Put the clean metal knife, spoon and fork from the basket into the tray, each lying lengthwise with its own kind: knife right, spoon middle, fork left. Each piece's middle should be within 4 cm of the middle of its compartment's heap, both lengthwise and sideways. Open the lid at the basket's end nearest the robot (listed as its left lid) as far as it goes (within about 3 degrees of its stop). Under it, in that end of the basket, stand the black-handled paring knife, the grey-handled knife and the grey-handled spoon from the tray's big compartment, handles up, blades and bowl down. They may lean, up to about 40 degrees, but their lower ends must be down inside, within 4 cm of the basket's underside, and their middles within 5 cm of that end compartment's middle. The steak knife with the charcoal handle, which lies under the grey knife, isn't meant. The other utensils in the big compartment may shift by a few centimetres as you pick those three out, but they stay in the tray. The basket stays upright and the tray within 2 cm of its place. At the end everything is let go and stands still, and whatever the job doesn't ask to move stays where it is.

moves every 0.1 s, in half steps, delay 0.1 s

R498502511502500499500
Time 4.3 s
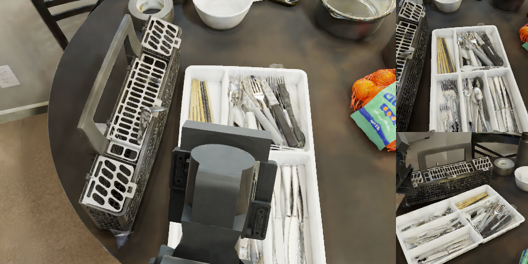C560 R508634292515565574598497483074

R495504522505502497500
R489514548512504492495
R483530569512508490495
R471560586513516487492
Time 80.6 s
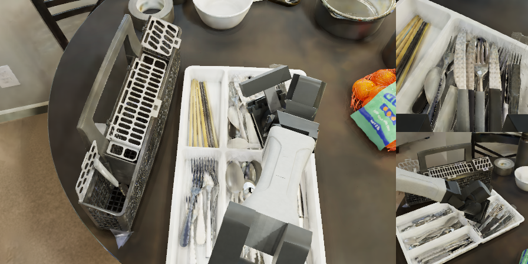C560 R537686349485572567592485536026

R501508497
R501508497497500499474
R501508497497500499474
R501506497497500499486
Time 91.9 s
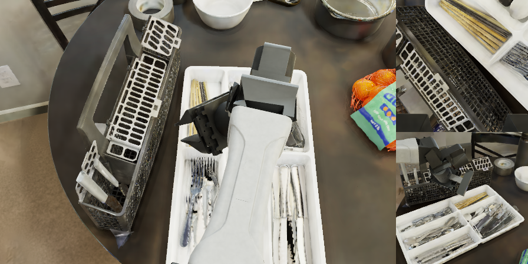C560 R494649329456578545543562434026

R659568570565418414500
R663566565560422413500
R666566563554426411500
R658560554545432415500
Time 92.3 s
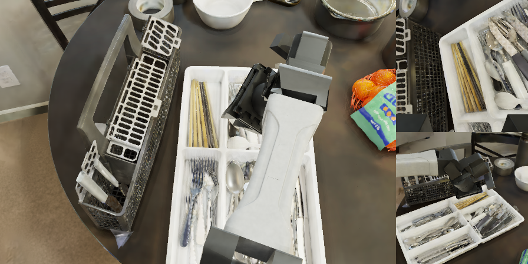C560 R517659341468576557584551480026

R649554548540438419500
R629544535532448429500
R612536529526454437500
R585542520517468453500
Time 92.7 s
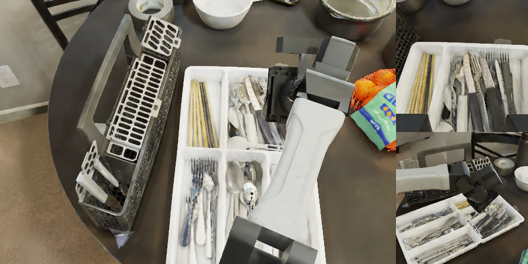C560 R537668349477573564597518514026

R565552519511478466500
R540558507502488482500
R526568495494492492500
R518564488491498497500
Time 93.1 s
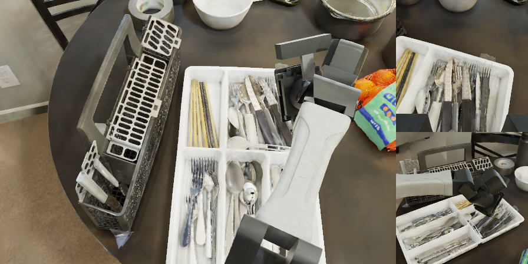C560 R545670354482570569596499527026

R517552486492500498500
R516538487493500500500
R516530487
R515528490
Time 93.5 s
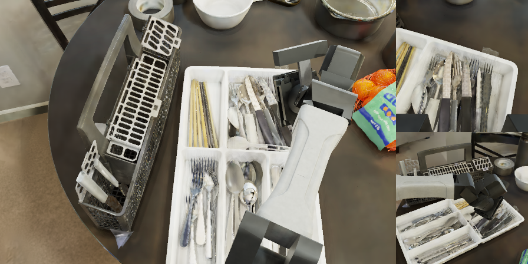C560 R545674354482571568596498528026

R515526490
R513522491
R510512493
R505502497
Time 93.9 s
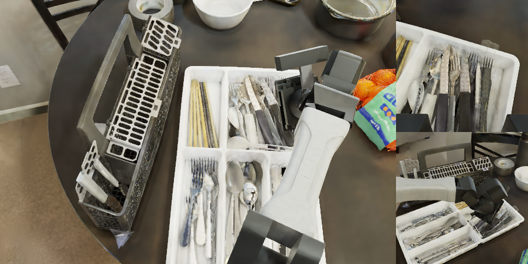C560 R547677352481573566596499528026

hold
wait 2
R494506502
R491514504
R488528503
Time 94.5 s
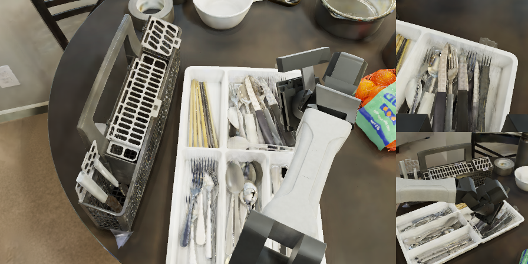C560 R548679352482573566596499528026

R488532501
R490522499
R493506500
R493492504506502498500
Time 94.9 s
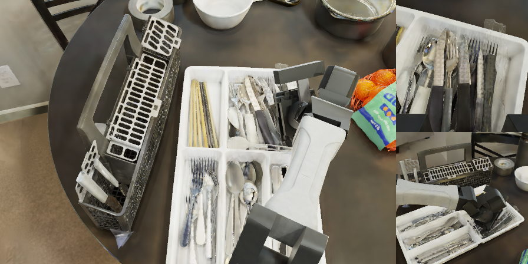C560 R547687352481574565596500528026

R493494504
R494496502
R493500500
R492500498
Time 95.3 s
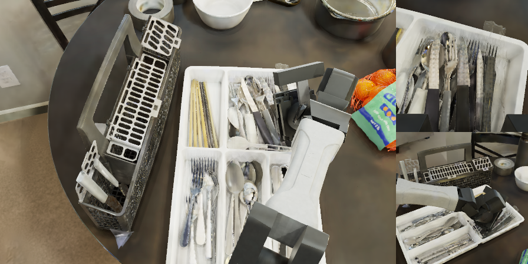C560 R547688352481572567596499528026

R493500497
R493500497
R493498497
R493498497
R493498497
R493498497
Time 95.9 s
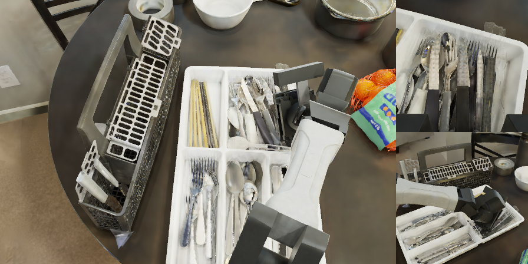C560 R547688353481572567596499528026

R493498497
R493498497
R493498500
R494496502
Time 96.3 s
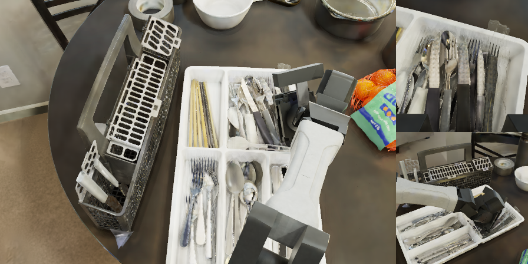C560 R547688352482572567596499527026

R495494503
R497494502
R497494502
R497494502
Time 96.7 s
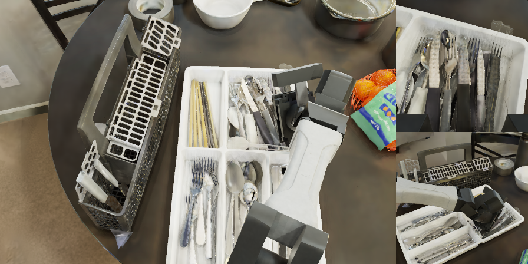C560 R547688352483573566596499527026

R498494501
R498494501
R498494501
R498496501
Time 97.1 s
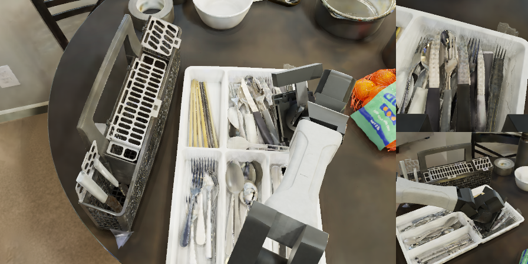C560 R547688352483573566596499526026

R498494501
R498496501
R499496503
R499496503
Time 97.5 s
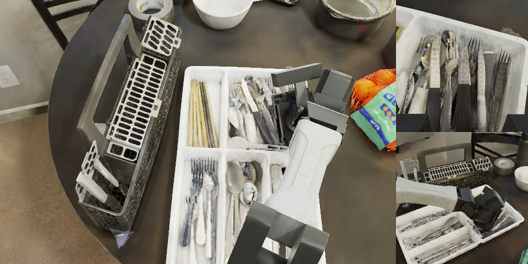C560 R547688352483573566596499527026

R499496503
R499496503
R501496502502498499474
R501496502502498499474
R501496502502498499479
R501496502502498499479
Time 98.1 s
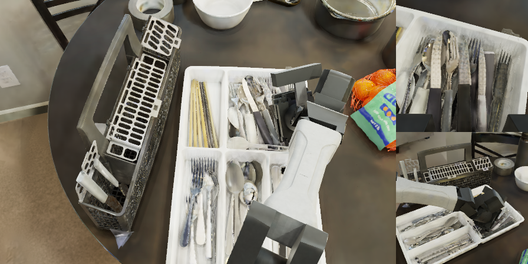C560 R547688352482573566596499527022

R501496502502500499479
R504490499507500500490
R509482496514500503490
R506466501522500507490
R503448508528500510490
R500420514527500511490
